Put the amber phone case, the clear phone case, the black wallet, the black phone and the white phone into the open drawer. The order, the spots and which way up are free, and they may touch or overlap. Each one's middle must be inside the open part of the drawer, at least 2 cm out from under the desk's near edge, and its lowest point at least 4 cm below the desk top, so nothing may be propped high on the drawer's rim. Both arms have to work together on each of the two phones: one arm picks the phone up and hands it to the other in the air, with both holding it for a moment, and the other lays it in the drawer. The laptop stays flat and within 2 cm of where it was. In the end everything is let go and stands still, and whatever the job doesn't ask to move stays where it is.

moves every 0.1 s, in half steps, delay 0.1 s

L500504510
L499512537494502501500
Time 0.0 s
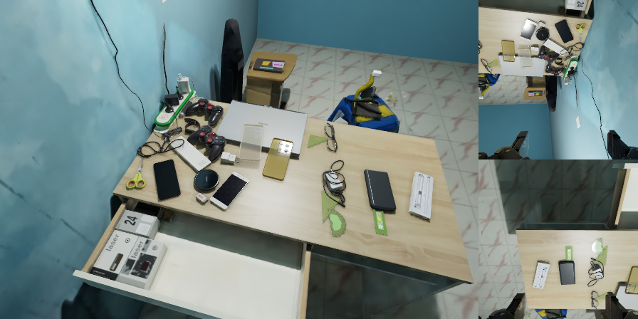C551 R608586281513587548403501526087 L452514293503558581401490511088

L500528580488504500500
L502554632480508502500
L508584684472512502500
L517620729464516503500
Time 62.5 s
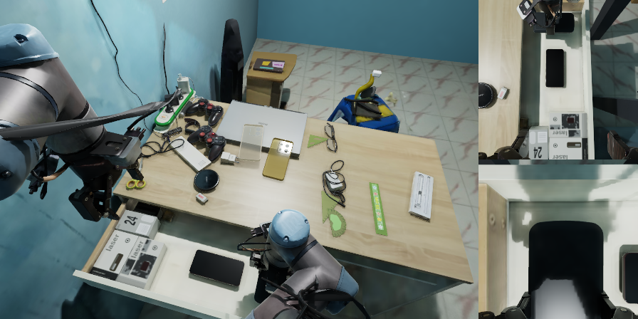C551 R526701304500600500403500526073 L445616316509600497474500403088

R502546500
R502548500
R502550500
R502550500
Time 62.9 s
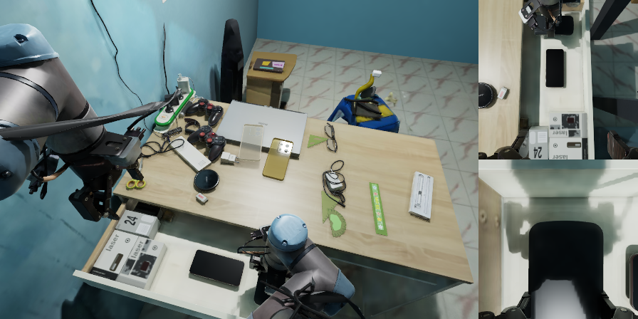C551 R526706304500600500403500526073 L445616316509600497474500403088

R502550500
R502540500
R502532500
R502524500
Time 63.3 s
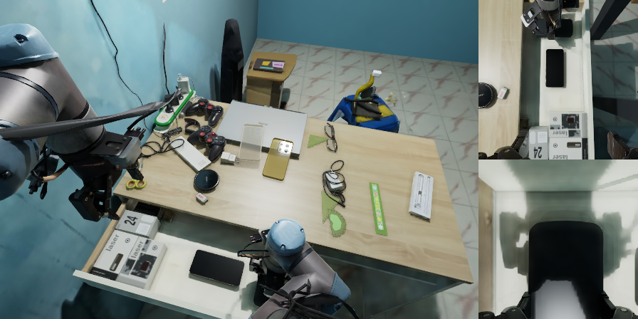C551 R526711304500600500403500526073 L445616316509600497474500403088

R502518500
R502512500
R502508500500500500515
R502504500500500500515
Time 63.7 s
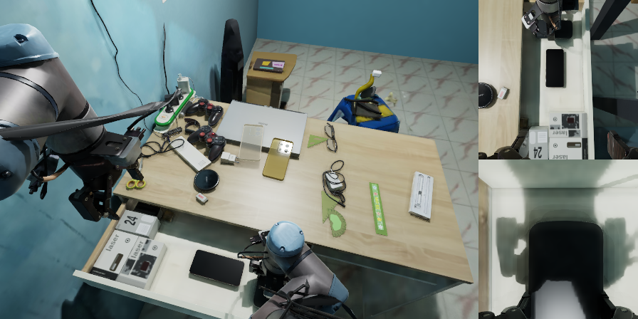C551 R526713304500600500403500526073 L445616316509600497474500403088

R502502500500500500515
R500500500500500500515
R500476500500500500513
R500452500
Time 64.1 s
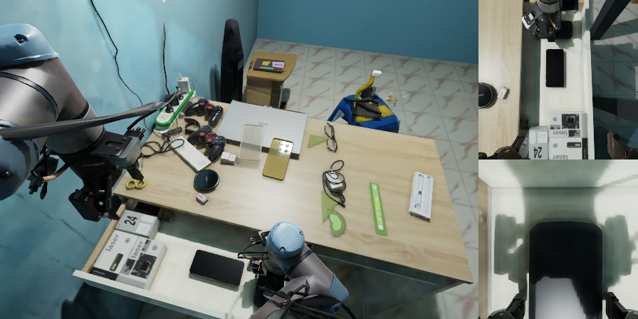C551 R526713304500600500403500526087 L445616316509600497474500403088

R502408500
R502372502
R530358488
R558356474
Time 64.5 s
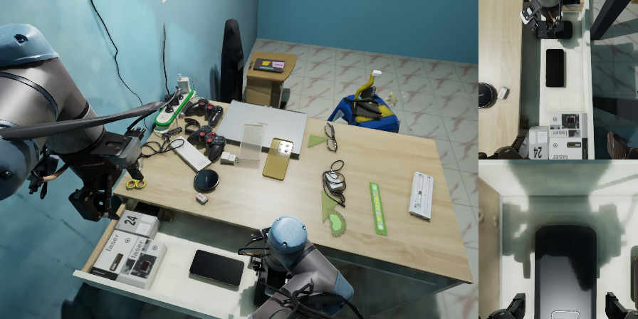C551 R526702303500600499403501526087 L445616316509600497474500403088

R589366458
R613378445
R626388438
R634392435
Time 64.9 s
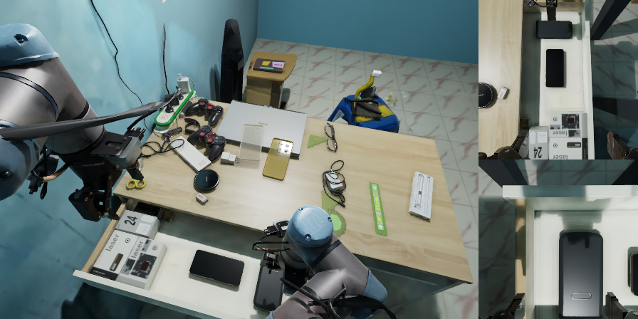C551 R537686298500600500403500526087 L445616316509600497474500403088

R604420449
R606422448
R610420448
R619414444
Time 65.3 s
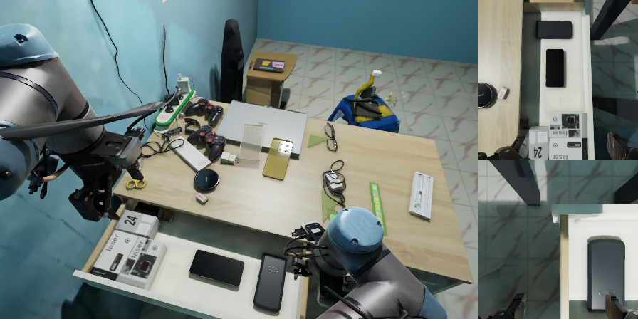C551 R551676292500600500403500526087 L445616316509600497474500403088

R628408438
R619414442
R606424448
R576446462
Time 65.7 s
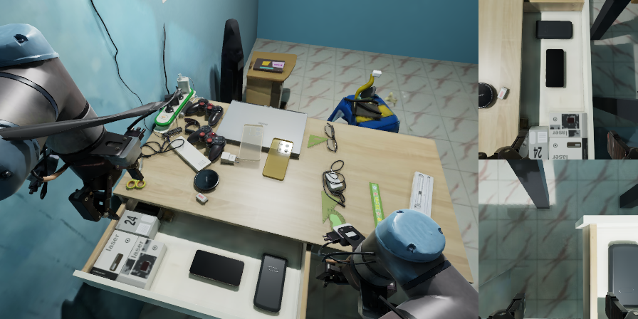C551 R566666285500600500403500526087 L445616316509600497474500403088

R548464476
R526478489
R513486495
R506492499
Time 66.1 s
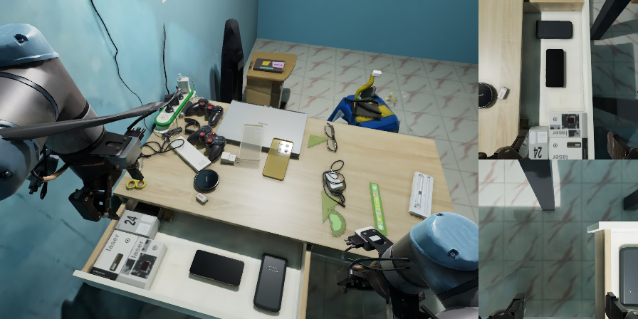C551 R571662282500600499403500526087 L445616316509600497474500403088

R502494500
hold
hold
hold
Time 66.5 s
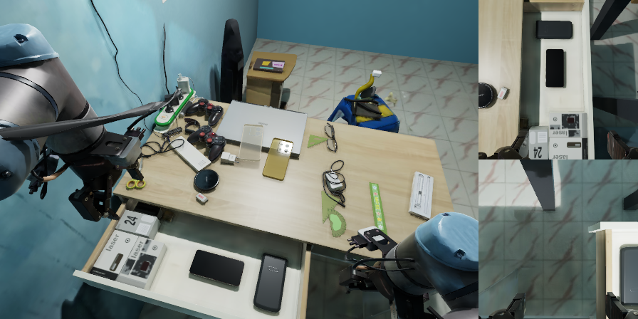C551 R572661282500600500403500526087 L445616316509600497474500403088

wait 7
L502500510502504500500
L508500531502514502500
L518500568506528501500
L533502614509546502500
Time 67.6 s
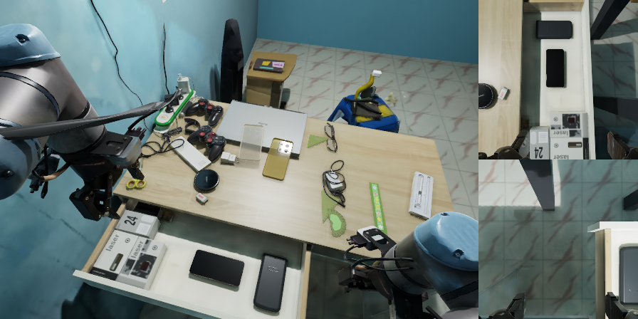C551 R572661282500600500403500526087 L445616318509600497471500404088

L554510659513564506500
L581526700516580507500
L614546734518594509500
L599542688514576507500
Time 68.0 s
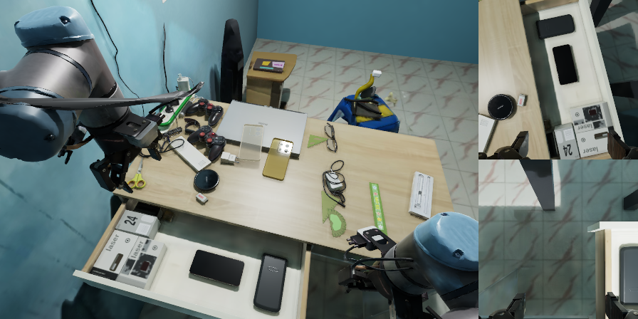C551 R572661282500600500403500526087 L452617338507600500446504416088

L628566701516584507500
L660592711516592509500
L635580667513574506500
L672608678516586507500
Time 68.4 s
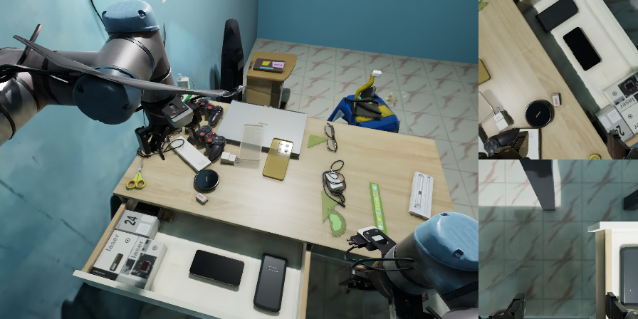C551 R572661282500600500403500526087 L468626363505600505420506441088

L631586627511562506500
L670616637514574507500
L705648639516584509500
L673626610512570508500
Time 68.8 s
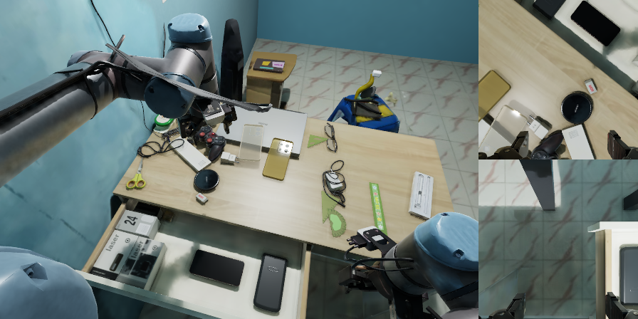C551 R572661282500600500403500526087 L486638380504600509406507468088

L700652605514576507500
L711668588514578507500
L670636564511562506500
L678646552512564508500
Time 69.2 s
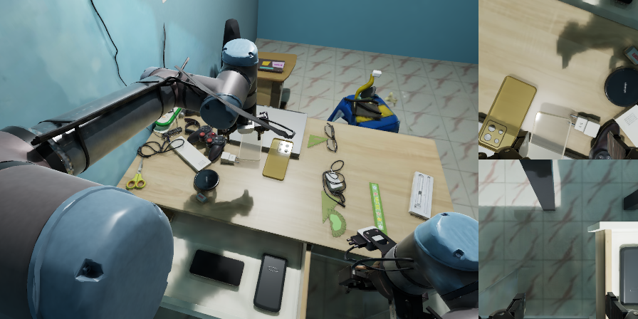C551 R572661282500600500403500526087 L510656392504599513400504500088

L669644538511560506500
L656636528511554506500
L626612518509544504500
L585578509507530503500
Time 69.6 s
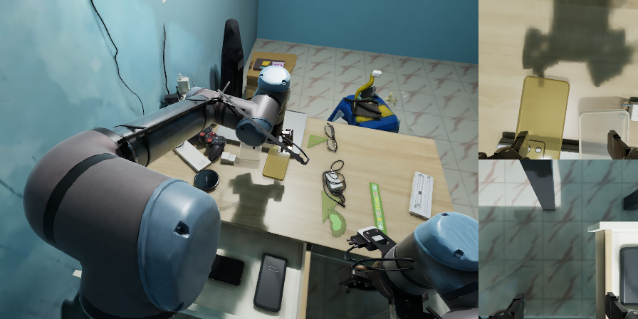C551 R572661282500600500403500526087 L529672397505598517403501523088

L552546506505518503500
L527526503502510502500
L515512501
L506506501
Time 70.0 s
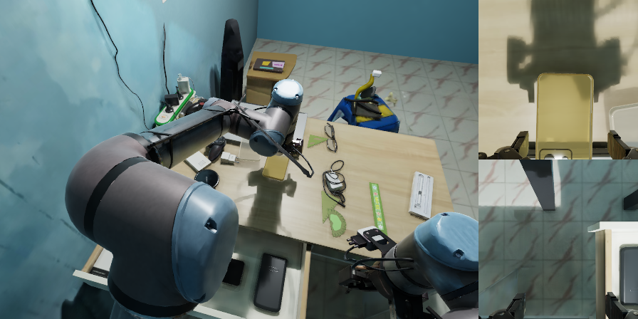C551 R572661282500600500403500526087 L535678397506598518405500531088

L504504501
hold
hold
hold
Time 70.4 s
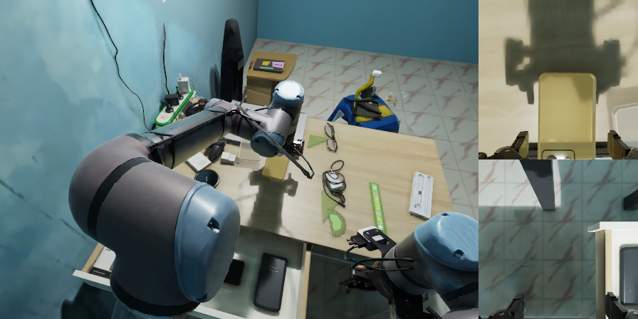C551 R572661282500600500403500526087 L536679398506598518405500531088

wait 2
L499510504
L500520508
L501532514500502500500
L500528512
L500532512
L502536510
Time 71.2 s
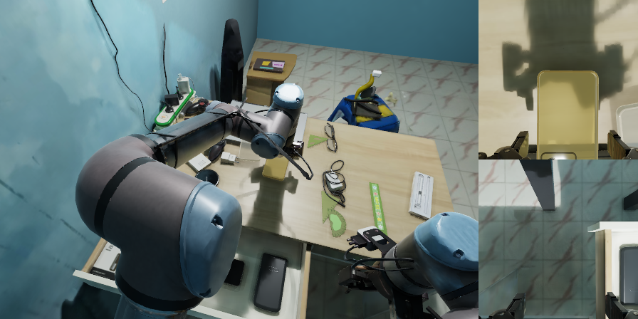C551 R572661282500600500403500526087 L536682399506598518405500532088

L502540510
L502534508
L500530508
L499524506
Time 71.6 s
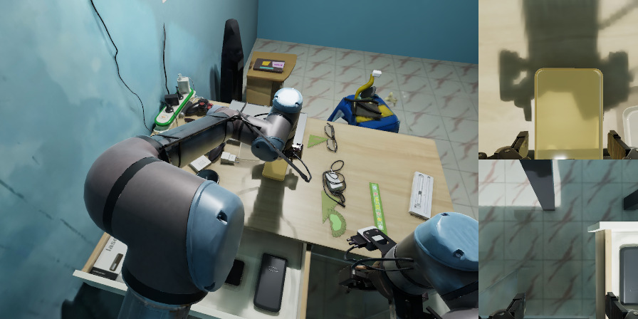C551 R572661282500600500403500526087 L537686400506598518405500532088

L499518504
L498512502
L500506502
L500504502
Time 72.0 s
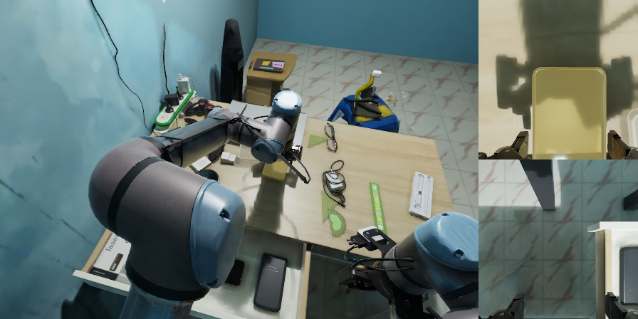C551 R572661282500600500403500526087 L537688400506598518405500532088

L500502500500500500475
L498500500500500500475
L498500500500500500475
hold
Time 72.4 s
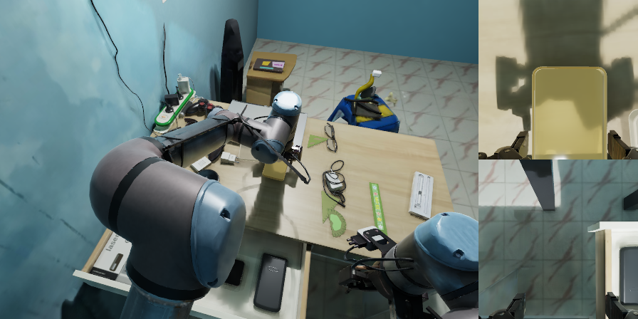C551 R572661282500600500403500526087 L537688400506598518405500532081

L500500500500500500482
L500500500500500500484
L500478500500500500484
L500456500500500500484
L494418491496498501490
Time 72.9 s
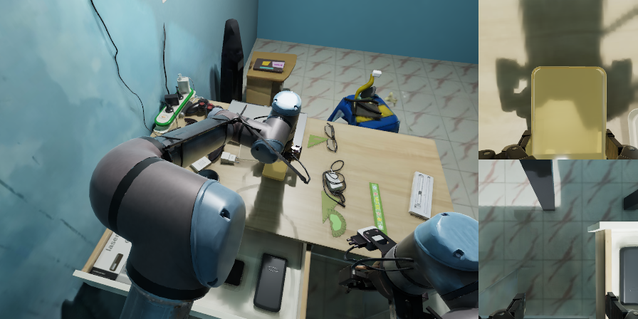C551 R572661282500600500403500526087 L536688400506598517405500532079

L491382484494498501490
L475376454483494505490
L459378429473490507490
L453396420469488508490
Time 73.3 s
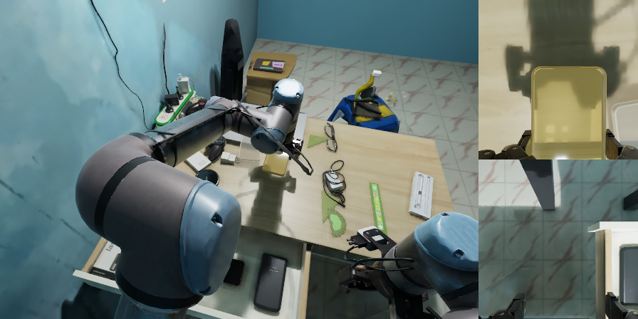C551 R572661282500600500403500526087 L534676397504599513405500531079

L453412418469488508490
L464438440477492507490
L476458460487494505490
L487474478493496504490
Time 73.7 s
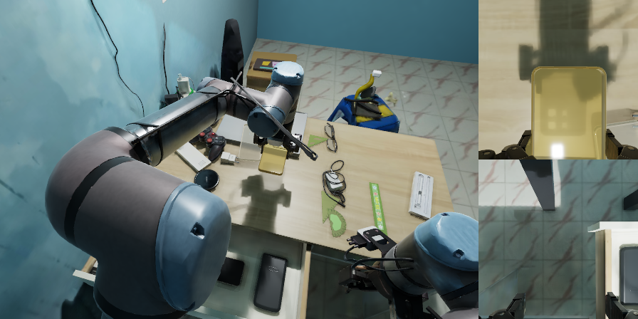C551 R572661282500600500403500526087 L529667388500600501404500527079

L494484489
L497488496
L500490498
L500492500
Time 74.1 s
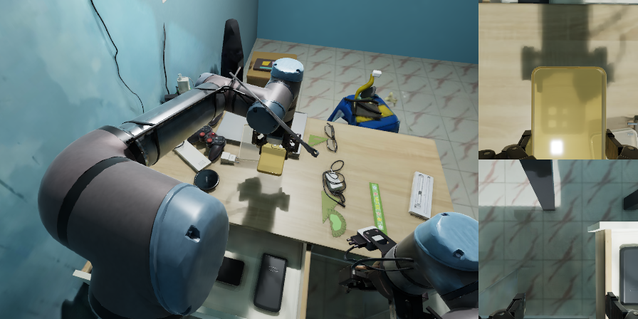C551 R572661282500600500403500526087 L528666387499600499403500526079

L502494502
hold
hold
hold
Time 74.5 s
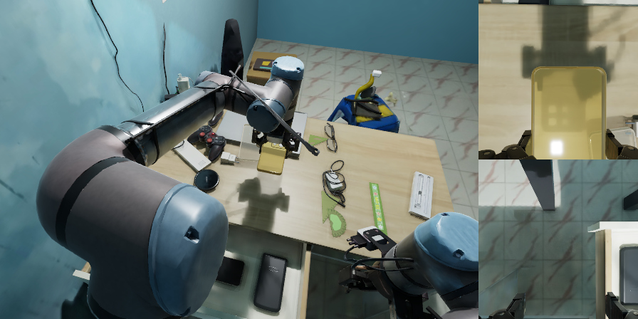C551 R572661282500600500403500526087 L528665387499600500403500526079

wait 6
L498504498
L498504498
L498504498
L498504498
hold
hold
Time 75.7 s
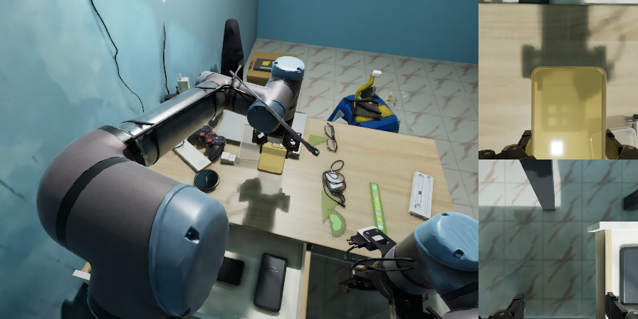C551 R572661282500600500403500526087 L529665387500600500403500526079

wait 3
L497498496
L489500486
L477502468
L461504447
L444504423
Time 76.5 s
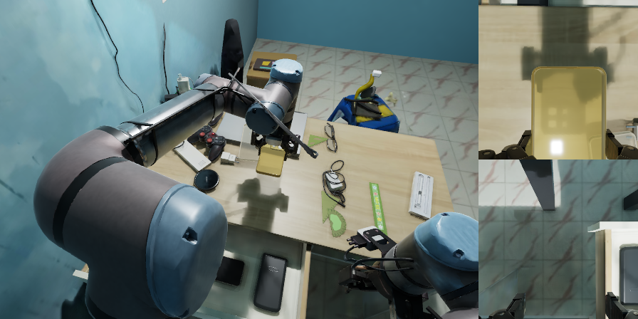C551 R572661282500600500403500526087 L527666384499600499403499526079

L427512398
L411518373
L399524349
L388532328
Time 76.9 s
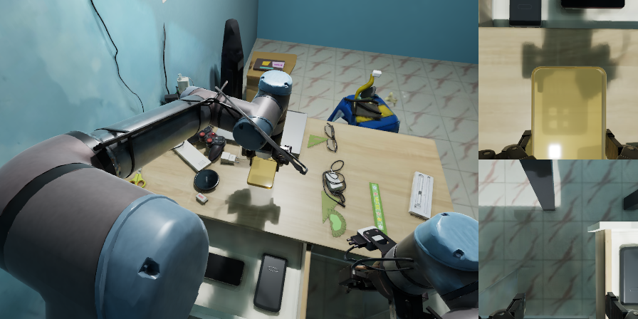C551 R572661282500600500403500526087 L517668372499600499403500526079

L383538311
L378546298
L379550290
L382554287
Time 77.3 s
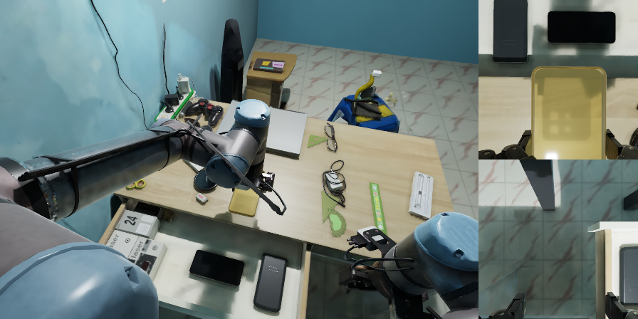C551 R572661282500600500403500526087 L503673349499600499403500526079

L390554294
L400552306
L413548328
L429540357
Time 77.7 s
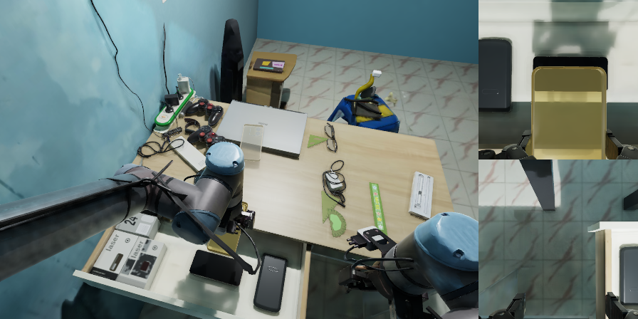C551 R572661282500600500403500526087 L490680324499600499403500526079

L448530394
L466518433
L480510463
L490504482
